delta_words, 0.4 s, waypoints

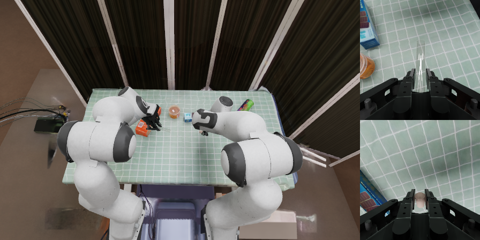R 173 1052 561, -18 98 3, -31 -3 -95, 18. L -106 1042 584, 47 87 -12, -27 1 -96, 19. Camera 1181, 2 85 52, 100 -2 0

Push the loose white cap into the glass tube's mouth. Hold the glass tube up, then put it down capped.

R left 58 up 5 near 26 tipnear 1 cw 10 tipright 3 close 18 L left 21 down 4 away 12 tipnear 1 cw 13 close 19
